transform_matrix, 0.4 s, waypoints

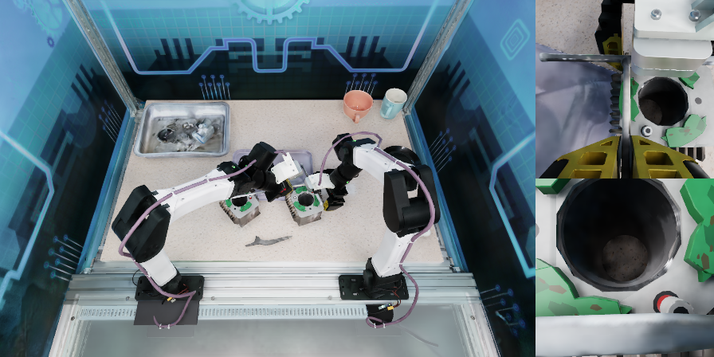R 279 -163 66, -16 46 -87, 95 32 -1, 73. L 276 -55 146, 23 -66 -71, -94 -34 2, 7. Camera -169 2 960, 50 1 -86, 0 -100 -1
right matrix: -0.274 0.948 -0.160 0.279 0.828 0.318 0.461 -0.163 0.488 -0.006 -0.873 0.066; gripper: 0.073
left matrix: 0.256 -0.940 0.225 0.276 -0.667 -0.341 -0.663 -0.055 0.700 0.020 -0.714 0.146; gripper: 0.007

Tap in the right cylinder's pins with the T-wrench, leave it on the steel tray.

right gripper: 0.047
left matrix: 0.261 -0.940 0.219 0.279 -0.685 -0.340 -0.644 -0.051 0.680 0.018 -0.733 0.147; gripper: 0.000
